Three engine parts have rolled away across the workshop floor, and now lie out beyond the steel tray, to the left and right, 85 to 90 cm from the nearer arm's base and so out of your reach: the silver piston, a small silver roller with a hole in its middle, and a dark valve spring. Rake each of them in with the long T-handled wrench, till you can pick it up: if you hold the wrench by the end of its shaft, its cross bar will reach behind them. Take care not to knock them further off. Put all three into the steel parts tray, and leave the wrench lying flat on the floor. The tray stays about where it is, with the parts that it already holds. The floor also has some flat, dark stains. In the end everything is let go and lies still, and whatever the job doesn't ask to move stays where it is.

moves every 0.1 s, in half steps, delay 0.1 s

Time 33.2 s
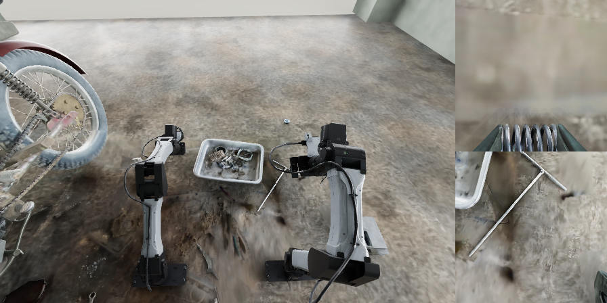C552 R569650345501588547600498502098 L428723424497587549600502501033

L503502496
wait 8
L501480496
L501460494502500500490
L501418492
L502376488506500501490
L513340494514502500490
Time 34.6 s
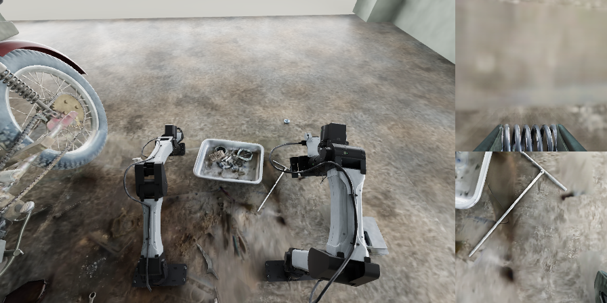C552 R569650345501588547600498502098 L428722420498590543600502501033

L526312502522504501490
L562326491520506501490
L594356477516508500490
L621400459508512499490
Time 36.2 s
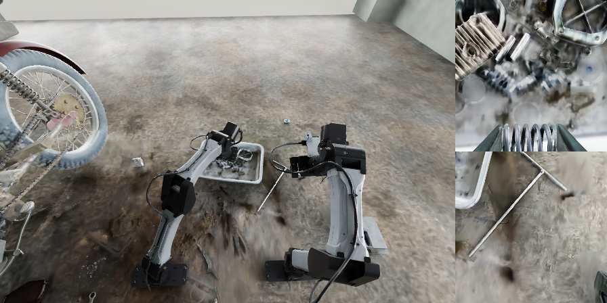C552 R569650345501588547600498502098 L500698390509593536597501474033

L491620495489496506490
L486602496491496505490
L488584498493496505490
L490560501
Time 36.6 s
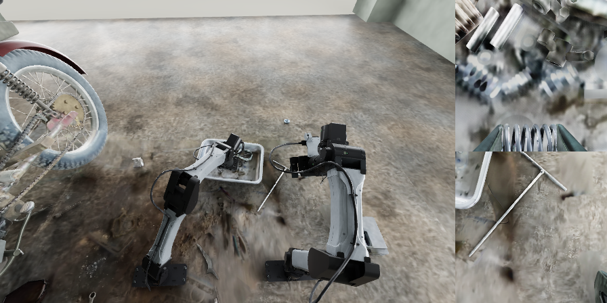C552 R569650345501588547600498502098 L500715389506594532597502475033

L492548503
L490530503
L490520503
L491512505
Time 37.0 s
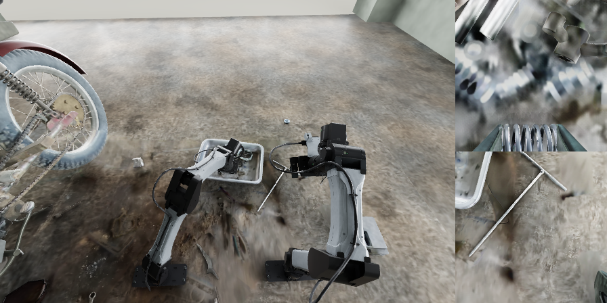C552 R569650345501588547600498502098 L499720388506595532597502476033

L491510505
L491510505
L491510505
L493508503
L495506505
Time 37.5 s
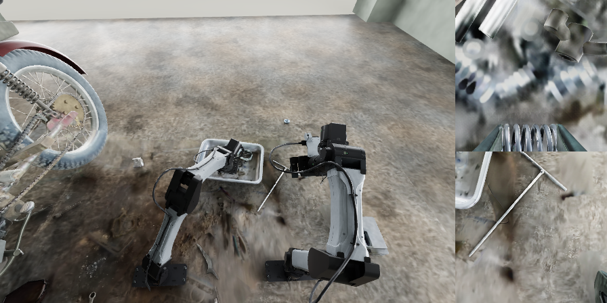C552 R569650345501588547600498502098 L499721388505595531597502476033

L495500505
L497496506
L497496506
L497496506
L497496506
L497496504
L497496504
L497496504
L499496504
L499496504
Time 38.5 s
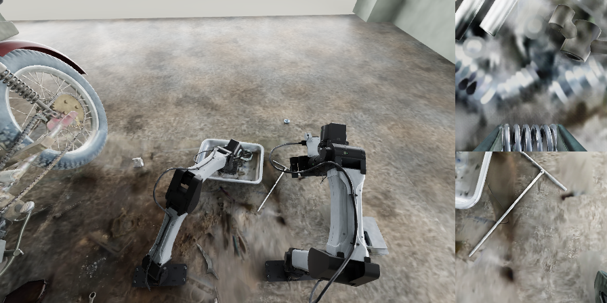C552 R569650345501588547600498502098 L498722389505595531597503476033

L504496501
L504498499
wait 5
L502498498500502498540
L502498498500502498540
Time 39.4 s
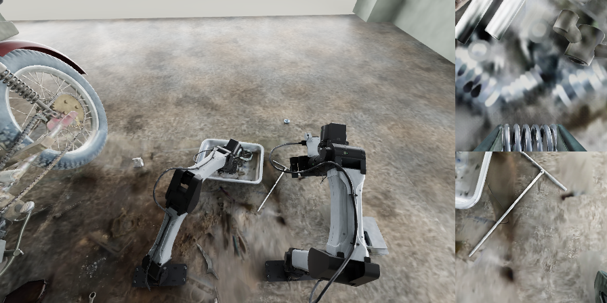C552 R569650345501588547600498502098 L498722389505595531597503476042

L502498498500502498532
hold
hold
hold
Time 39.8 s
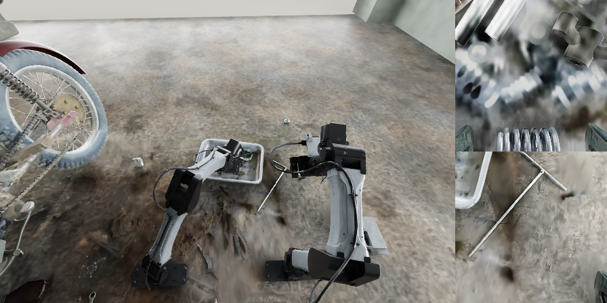C552 R569650345501588547600498502098 L499721389505595532597503477073

hold
L500480498
L500458500502500500500
L501416508508500497500
L507372521517500494500
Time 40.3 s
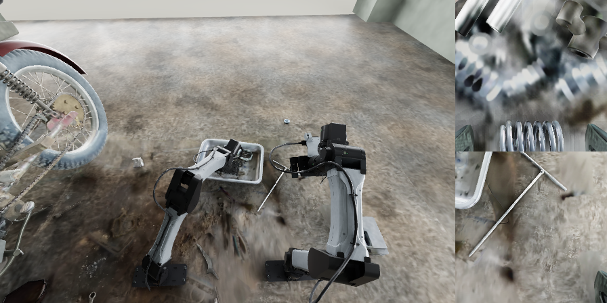C552 R569650345501588547600498502098 L498721388503596529597504476073

L500338526523500493500
L492320529527498492500
L450346521525494494500
L411382515521490497500
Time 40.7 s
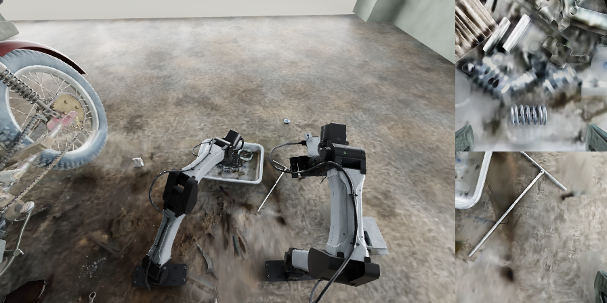C552 R569650345501588547600498502098 L498701390508593537597501477073

L364430504514486500500
L344466499510484503500
L338486488505484505500
L345488483504486503500
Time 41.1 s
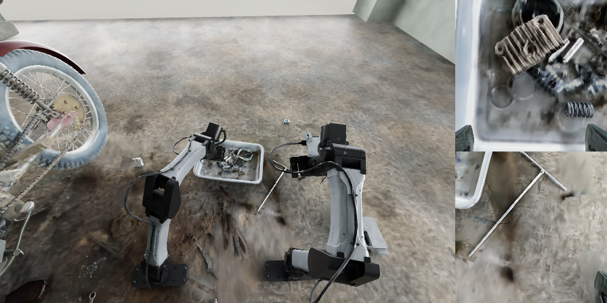C552 R569650345501588547600498502098 L474694391503590543599502488073

L351482484506488501500
L353480484506490501500
L355480485506490501500
L355484485506492501500
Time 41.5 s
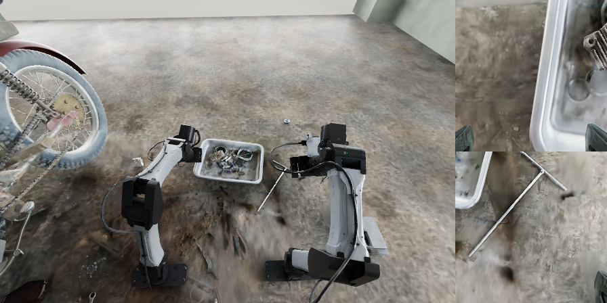C552 R569650345501588547600498502098 L447694389498590544600503500073

L357486485506492501500
L357486483506492501500
L359486483506492501500
L359486483506492501500
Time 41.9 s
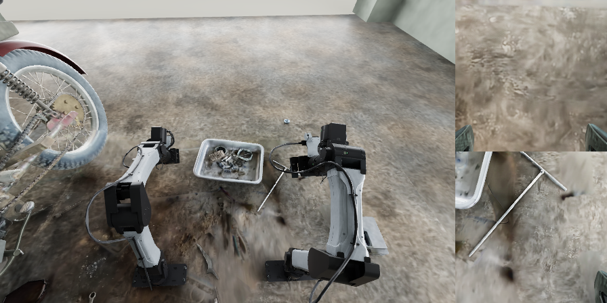C552 R569650345501588547600498502098 L421694387493589545599502510073

L361486486506494501500
L360486488506494501500
L373496498506494503500
L383508511508496503500
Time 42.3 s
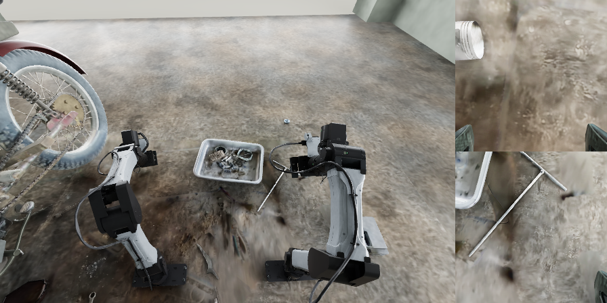C552 R569650345501588547600498502098 L396693383488588546598502520073

L414532524
L437548529502502500500
L465544529
L482534528
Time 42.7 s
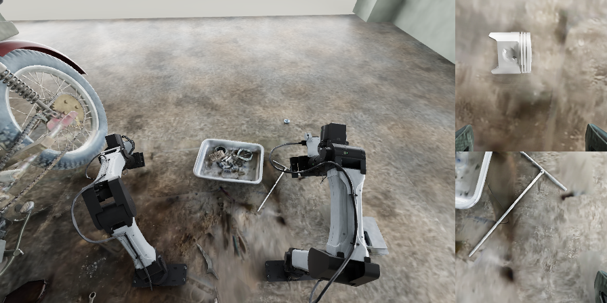C552 R569650345501588547600498502098 L384701385487588546597503523073

L489512523
L492502515
L492496513
L492494513
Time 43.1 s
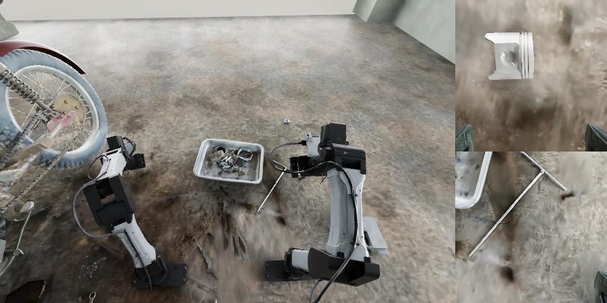C552 R569650345501588547600498502098 L384703386487588547598502522073

L492494513
L492494513
L495496509
L495500503
hold
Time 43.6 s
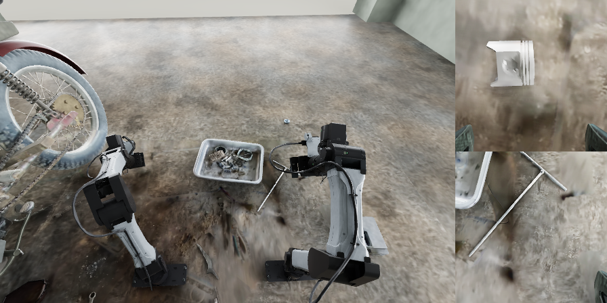C552 R569650345501588547600498502098 L383702388487587548598502521073

hold
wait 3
L487510516500500500510
L473520532500500500510
L463546547498500500505
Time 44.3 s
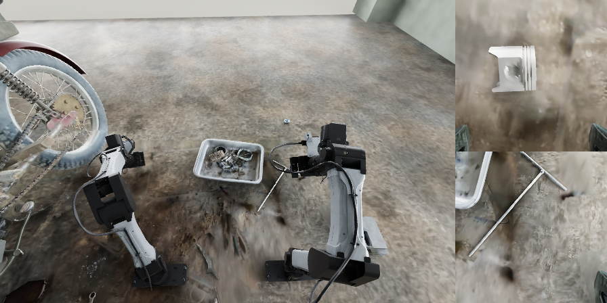C552 R569650345501588547600498502098 L381703391487586549598503521083

L460568553
L472578542
L485578532
L495560519
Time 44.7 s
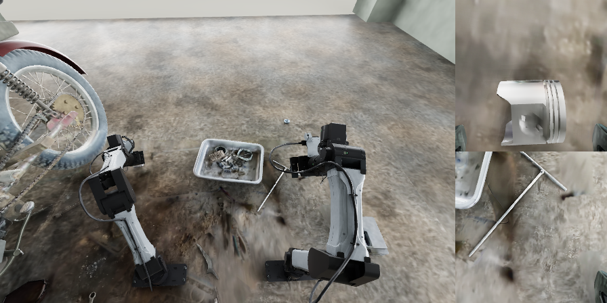C552 R569650345501588547600498502098 L375716399487587547598503521083

L498542516
L501522510
L503508507
L503500505
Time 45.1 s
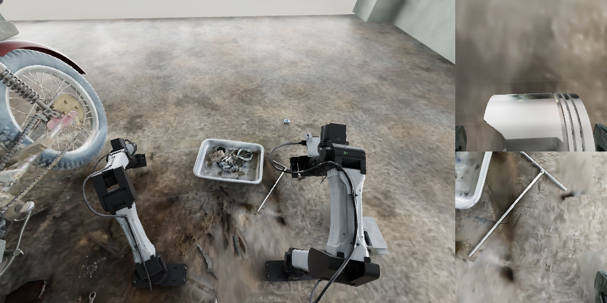C552 R569650345501588547600498502098 L374722400488587547598502521083

L504498503
L504500503
L506502501
L506502501
L504502501
L504502501
L504502501
L504502501
hold
L502502500500500498460
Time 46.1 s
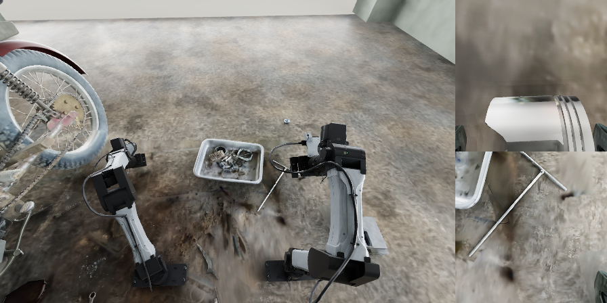C552 R569650345501588547600498502098 L374721401487587548598503521083

L500502498500500498460
L500502500500500500460
L502502500500500500460
L500502500500500500460
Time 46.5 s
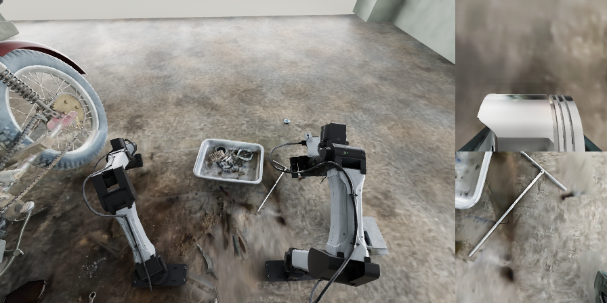C552 R569650345501588547600498502098 L374721401488587548598502521046

L500502498500498500460
hold
hold
L501504496
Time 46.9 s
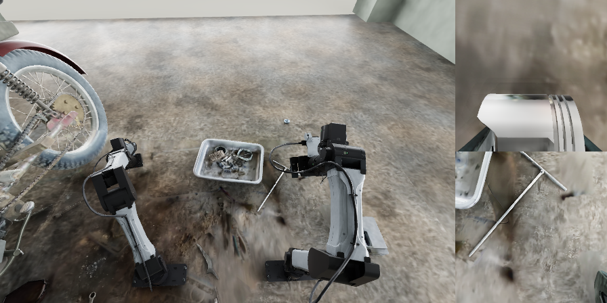C552 R569650345501588547600498502098 L374721401487587548598502521046

L501504496
L501504496
L501502496
L501502496
L501502496
L501502496
L501502496
L501502496
L501502496
L501480494
L503460492
L503416490504500501490
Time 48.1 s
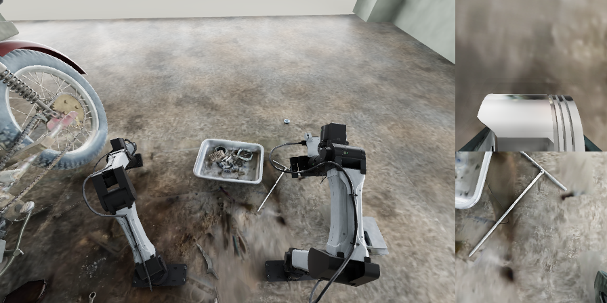C552 R569650345501588547600498502098 L374721401488587548598502522046

L503372492508500503490
L514340502513502506490
L520310515523504509490
L557326523525510510490
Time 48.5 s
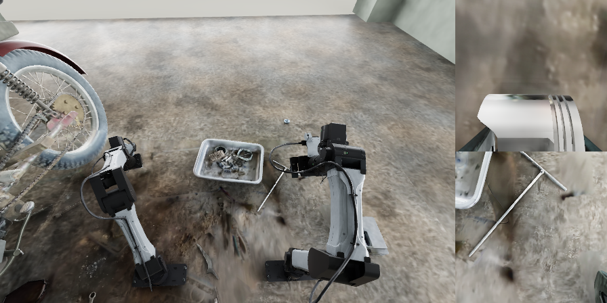C552 R569650345501588547600498502098 L377712395491590542598500522046

L600358521519514509490
L638404512511518506490
L656444499502520502490
L655462492498518502490
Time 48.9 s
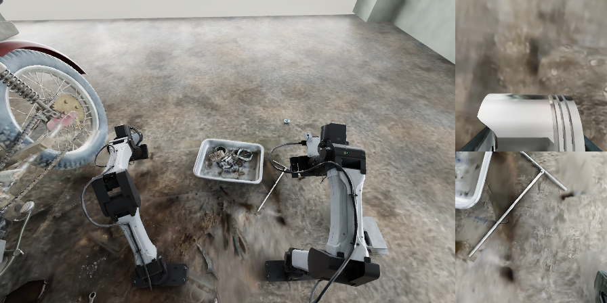C552 R569650345501588547600498502098 L398699398494588547599501511046

L649462492498516502490
L645454491502514502490
L645450493504514503490
L645450493504514503490
